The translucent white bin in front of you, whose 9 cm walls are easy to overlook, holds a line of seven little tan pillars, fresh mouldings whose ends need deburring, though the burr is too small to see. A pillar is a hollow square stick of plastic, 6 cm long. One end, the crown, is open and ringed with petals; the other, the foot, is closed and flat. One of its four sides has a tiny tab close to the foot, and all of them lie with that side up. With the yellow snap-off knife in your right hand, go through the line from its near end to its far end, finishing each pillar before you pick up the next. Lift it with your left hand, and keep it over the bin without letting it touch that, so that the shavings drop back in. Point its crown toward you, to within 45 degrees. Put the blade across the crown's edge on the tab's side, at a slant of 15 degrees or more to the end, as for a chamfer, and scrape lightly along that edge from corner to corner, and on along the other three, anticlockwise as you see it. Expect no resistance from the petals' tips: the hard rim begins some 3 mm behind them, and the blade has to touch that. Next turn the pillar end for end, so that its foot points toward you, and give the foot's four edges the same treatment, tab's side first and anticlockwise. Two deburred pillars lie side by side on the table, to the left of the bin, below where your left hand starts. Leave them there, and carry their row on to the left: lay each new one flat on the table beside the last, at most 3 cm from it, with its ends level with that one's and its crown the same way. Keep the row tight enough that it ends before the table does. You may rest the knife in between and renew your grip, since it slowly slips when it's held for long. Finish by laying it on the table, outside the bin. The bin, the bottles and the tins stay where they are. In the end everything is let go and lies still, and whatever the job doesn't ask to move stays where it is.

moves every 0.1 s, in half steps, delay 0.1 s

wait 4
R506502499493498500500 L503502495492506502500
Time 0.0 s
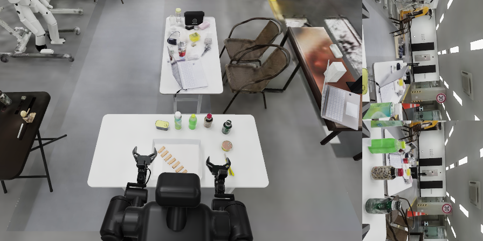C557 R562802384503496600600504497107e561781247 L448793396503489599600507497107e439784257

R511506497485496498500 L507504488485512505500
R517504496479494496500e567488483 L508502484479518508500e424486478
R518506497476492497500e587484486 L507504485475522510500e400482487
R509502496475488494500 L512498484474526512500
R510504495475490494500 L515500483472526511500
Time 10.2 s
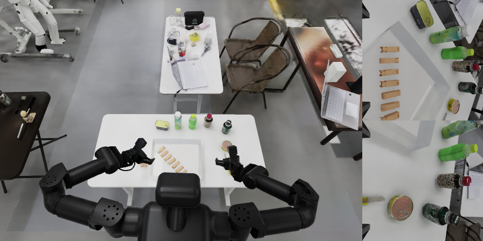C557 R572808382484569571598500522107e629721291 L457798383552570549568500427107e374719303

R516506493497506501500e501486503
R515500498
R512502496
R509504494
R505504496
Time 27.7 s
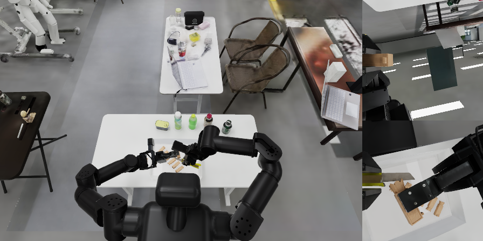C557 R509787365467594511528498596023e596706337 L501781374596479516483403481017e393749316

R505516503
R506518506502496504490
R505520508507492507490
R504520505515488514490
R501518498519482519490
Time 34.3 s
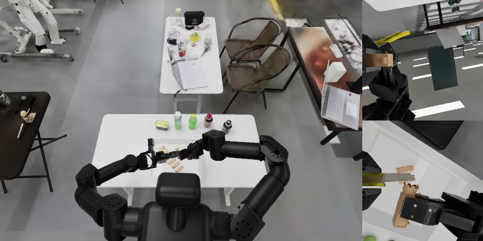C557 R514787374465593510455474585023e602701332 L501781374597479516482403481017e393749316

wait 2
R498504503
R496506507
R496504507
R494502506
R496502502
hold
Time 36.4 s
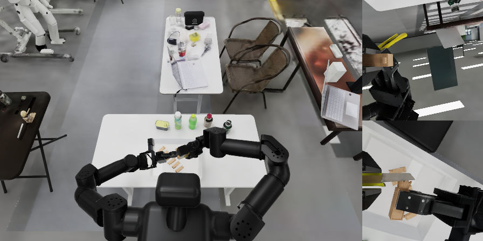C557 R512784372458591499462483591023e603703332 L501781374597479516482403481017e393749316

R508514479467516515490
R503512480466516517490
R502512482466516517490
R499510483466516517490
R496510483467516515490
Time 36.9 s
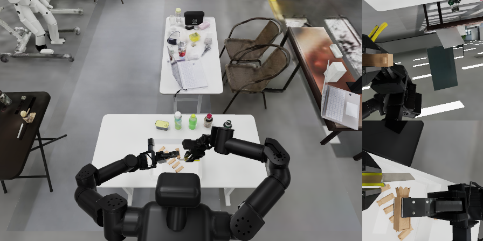C557 R512786366444580480475507597023e606709330 L501781374597479516482403481017e393749316

R499508490480510509490
R498506492482508510490
R495502490475512513490
R500506493480510509490
R497506493478510510490
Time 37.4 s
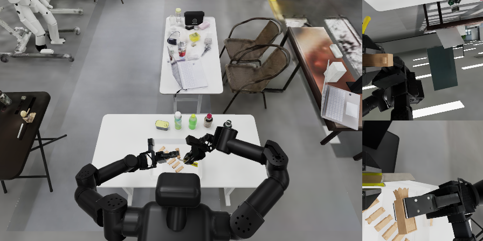C557 R511788364435570471483524596023e606714329 L501781374597479516482403481017e393749316

R494504491470514514490
R494508494473514514490
R495508497476510511490
R497502498487504506490
hold
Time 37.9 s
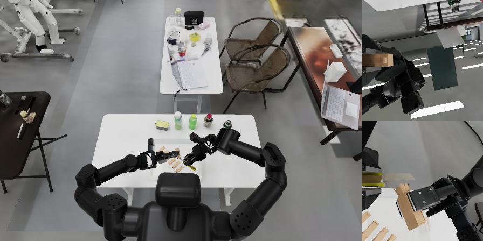C557 R509788363425556465489542590023e606719329 L501781374597479516482403481017e393749316

hold
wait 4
R501502503
R503502507
R501504510
R500504512
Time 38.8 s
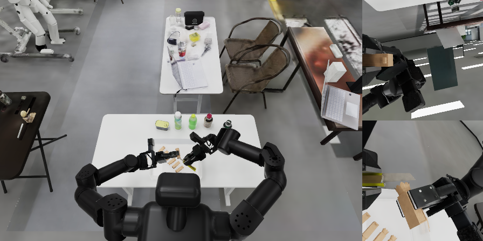C557 R509788364425556464488542590023e605719330 L501781374597479516482403481017e393749316

R499502506
hold
hold
hold
hold
R503500502
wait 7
R494502501
R490504501
R487504499
R485504498
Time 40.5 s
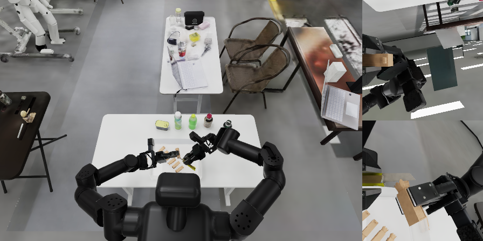C557 R508789364425556464488542590023e604720330 L501781374597480516483403481017e393749316

R485504498
R485502498
R485502498
R485502498
R489500488
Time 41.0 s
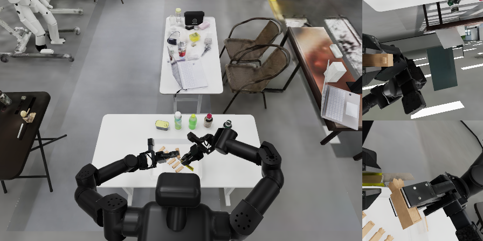C557 R505790364425556464488542590023e603720331 L501781374597479516483403481017e393749316

R492496479
R498490466
R503486464
R503490476
R501498487505504492490 L499502502542490508490
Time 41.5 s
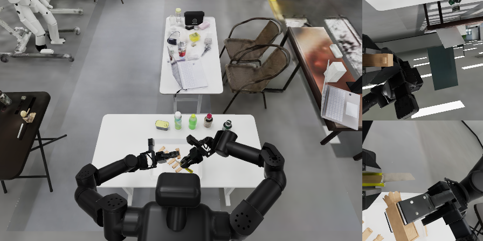C557 R505788359425556465489541590023e606719329 L501781374597479516482403482017e393750315

R500502488511508483490 L499502502586482513490
R498496485513508482490 L499494497599478515490
R500494486513508482490 L498496499599478515490
R500494486513506480490 L498498499599478515490
R497494489513506480490 L500502500599478515490
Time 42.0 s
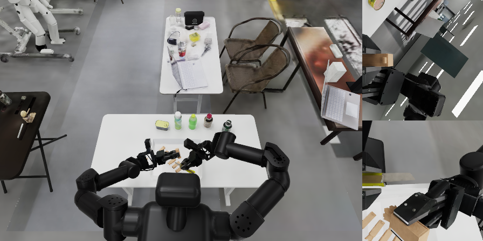C557 R506789357434572479504531595023e607714328 L501780374597480515504454411017e394754312

R496492488514506481490 L498506499599478515490
R497494486514506481490 L498506503599478515490
R497494486512506481490 L497502505599476515490
R495494485512506481490 L496500510595476514490
R495494490509502489490 L494500510556486509490
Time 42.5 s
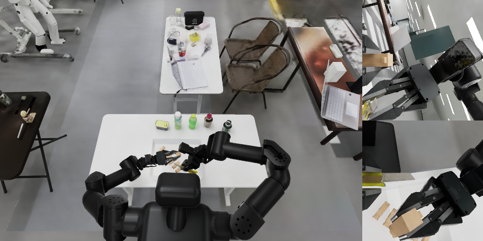C557 R507789355447585495518517597023e605709330 L502781373597480515522544413017e401760313

R495494490507502488490 L494494513552488507490
R498498492505504492490 L497496505546490505490
R495494490506502490490 L495492511552486507490
R498498492505502492490 L496496507547488508490
R496496495507502488490 L496488510557486507490
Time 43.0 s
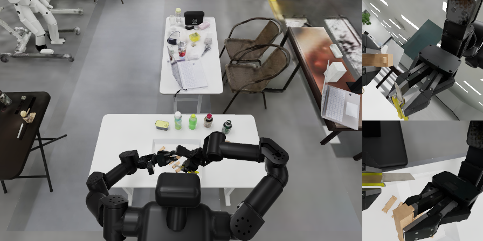C557 R507788355455589502523509597023e602707332 L501781373597481515524578442017e403762313

R498498496505502492490 L497494505548488506490
R496496500507502488490 L496488507560486506490
R498498499505502492490 L494494506548488506490
R494498499505500492490 L495486504562486506490
R498498503506504490490 L496496502589482513490
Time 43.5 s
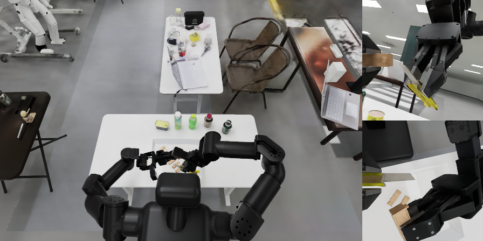C557 R507788356463593510527500596023e599705335 L501782374597481516520598493017e401762310

R496500500504502493490 L497490501557488507490
R498502496 L498490499514496500490
R499502494
R499502494 L497496501
R499502494 L499496502
